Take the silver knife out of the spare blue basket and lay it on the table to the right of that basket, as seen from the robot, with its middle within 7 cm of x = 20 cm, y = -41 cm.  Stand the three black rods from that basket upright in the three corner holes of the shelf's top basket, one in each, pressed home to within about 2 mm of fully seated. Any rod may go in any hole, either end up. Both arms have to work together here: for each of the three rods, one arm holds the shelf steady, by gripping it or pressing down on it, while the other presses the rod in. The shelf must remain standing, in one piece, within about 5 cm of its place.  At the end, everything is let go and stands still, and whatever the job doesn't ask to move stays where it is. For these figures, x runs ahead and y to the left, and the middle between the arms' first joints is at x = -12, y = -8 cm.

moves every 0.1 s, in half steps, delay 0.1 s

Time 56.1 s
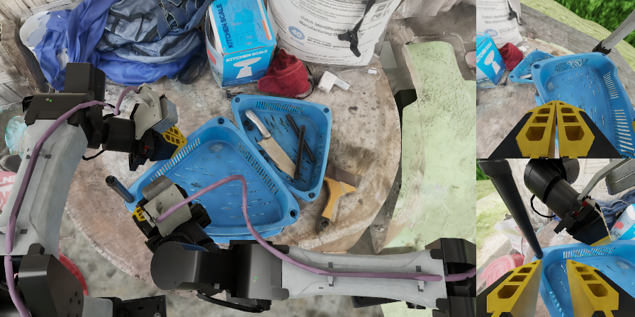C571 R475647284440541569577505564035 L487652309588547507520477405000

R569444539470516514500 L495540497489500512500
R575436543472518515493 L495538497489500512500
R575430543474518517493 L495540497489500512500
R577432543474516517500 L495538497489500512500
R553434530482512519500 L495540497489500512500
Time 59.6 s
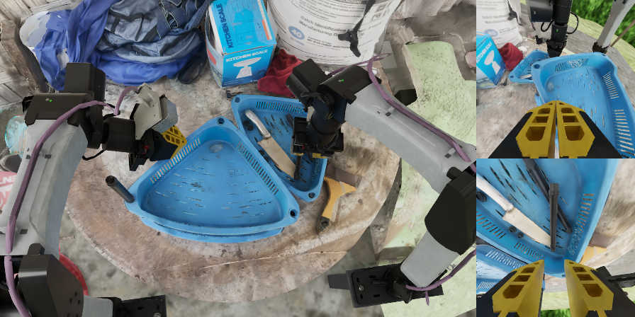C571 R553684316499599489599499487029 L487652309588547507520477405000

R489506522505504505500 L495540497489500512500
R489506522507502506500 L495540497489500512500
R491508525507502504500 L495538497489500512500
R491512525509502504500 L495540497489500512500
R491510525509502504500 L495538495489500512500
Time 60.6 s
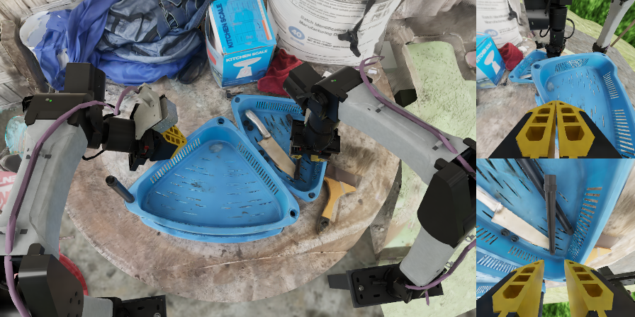C571 R553688316500599485599498485029 L487652309588547507520477405000

R493500521509500504500 L495540497489500512500
R495500515507498504500 L495538497489500512500
R498498510 L495538497489500512500
R501498504 L495540497489500512500
L495538497489500512500
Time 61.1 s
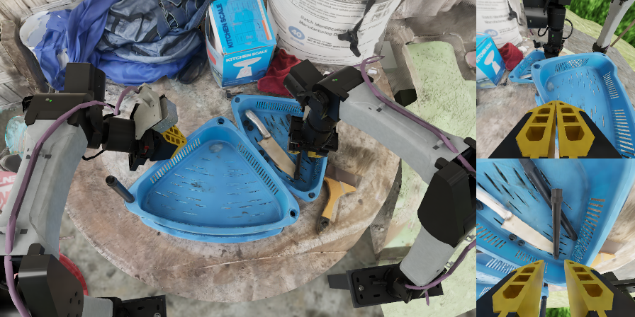C571 R551688319497599489599501484029 L487652309588547507520477405000

L495538497489500512500
L495538497489500512500
L495538497489500512500
L495540497489500512500
L495538497489500512500
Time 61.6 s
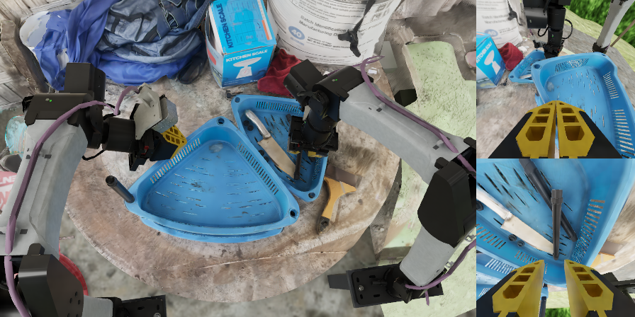C571 R552688319497599489599501485029 L487652309588547507520477405000

L495540497489500512500
L495540497489500512500
L495540497489500512500
L495540497489500512500
L495540497489500512500
L495540495489500512500
L495538497489500512500
L495540497489500512500
L495538497489500512500
L495540497489500512500
R505518505506502499500 L495538497489500512500
R508536512511504496500 L495538497489500512500
R508546518515504497500 L495538497489500512500
R498532526516504499500 L495538497489500512500
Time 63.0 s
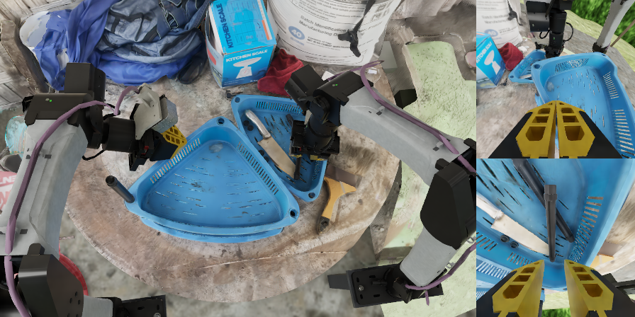C571 R554691317500599490599499485029 L487652309588547507520477405000

R492526527514504503500 L495538497489500512500
R489522524511504504500 L495540497489500512500
R490524518507504504500 L495540497489500512500
R493526515505504503500 L495538497489500512500
R493524515506504501500 L495538495489500512500
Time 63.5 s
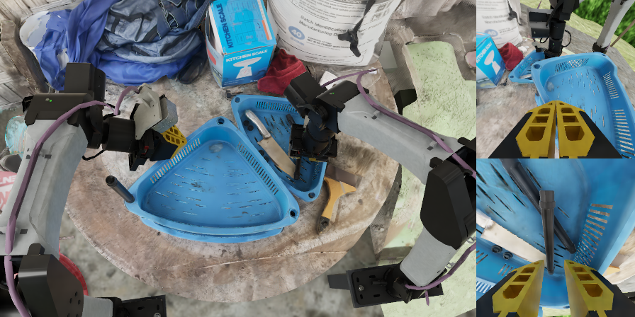C571 R554696319500600494599500485029 L487652309588547507520477405000

R493526513 L495538497489500512500
R493528513 L495540497489500512500
R491530512 L495540497489500512500
R494528511 L495538497489500512500
R494526509 L495538497489500512500
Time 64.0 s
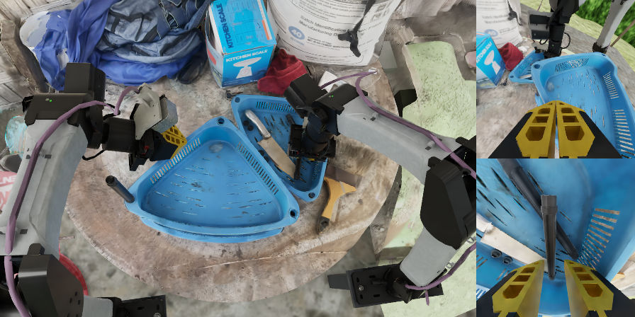C571 R554698320499600497599501485029 L487652309588547507520477405000

R494524507 L495540495489500512500
R495524505 L495540497489500512500
R497524505 L495540497489500512500
R497524505 L495538497489500512500
R497520503 L495538497489500512500
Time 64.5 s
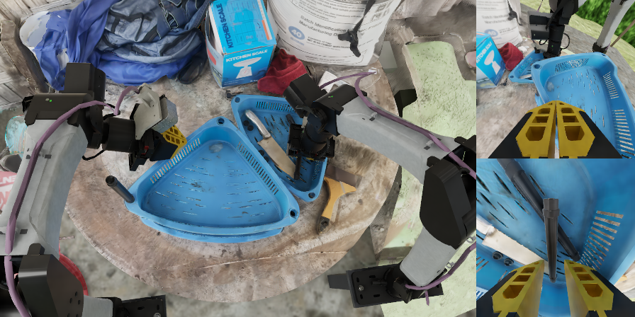C571 R553699321498600497599501485029 L487652309588547507520477405000

R498514502 L495540497489500512500
R498504502 L495538497489500512500
L495538497489500512500
L495538497489500512500
L495540497489500512500
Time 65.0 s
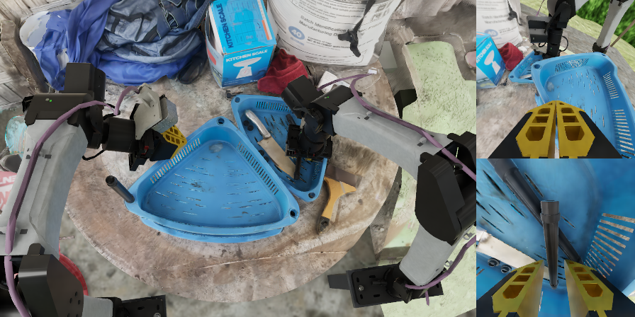C571 R553701321499600497599500483029 L487652309588547507520477405000

R500500500500500500473 L495540497489500512500
R500500500500500500473 L495538497489500512500
R500500500500500500490 L495538497489500512500
R500500500500500500490 L495538497489500512500
R500476500502498500490 L495538497489500512500
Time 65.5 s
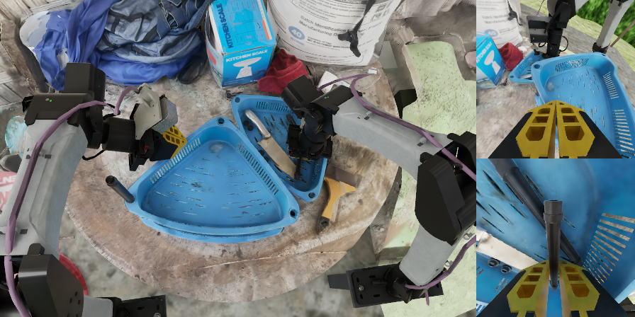C571 R553701321499600497599500483012 L487652309588547507520477405000

R500452500504498501490 L495538497489500512500
R497422505518492500490 L495540497489500512500
R491392512536488502490 L495538497489500512500
R482368519551484503490 L495540497489500512500
R475360521556482504490 L495538497489500512500
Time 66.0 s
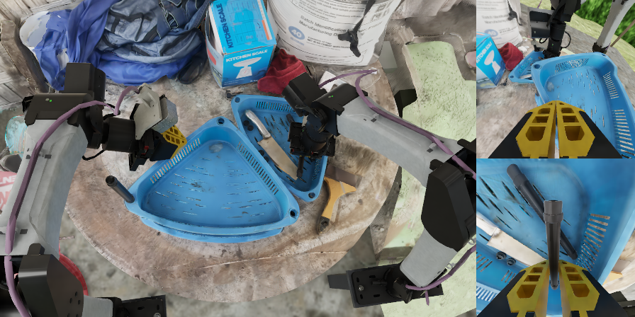C571 R553694322500600504599501485012 L487652309588547507520477405000

R471370522556482504490 L495540497489500512500
R467378528556484504490 L495538497489500512500
R458374532558484504490 L495540497489500512500
R449366536562484507490 L495538497489500512500
R441358538565484510490 L495538497489500512500
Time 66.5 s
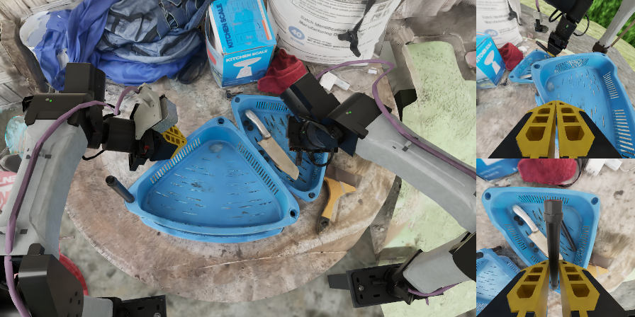C571 R547675323498594533600503497012 L487652309588547507520477405000

R437356538567484512490 L495540497489500512500
R431358534567486512490 L495538497489500512500
R428358532569486513490 L495540495489500512500
R423360526569486513490 L495538497489500512500
R421360524570486515490 L495540497489500512500
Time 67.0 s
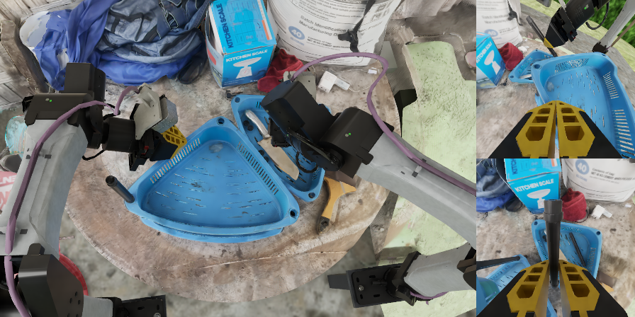C571 R534658327490579561599504510012 L487652309588547507520477405000

R417362517570488517490 L495540497489500512500
R412364512572490519490 L495538497489500512500
R411376503570492519490 L495538497489500512500
R418394499566494518490 L495538497489500512500
R440422502552498515490 L495538497489500512500
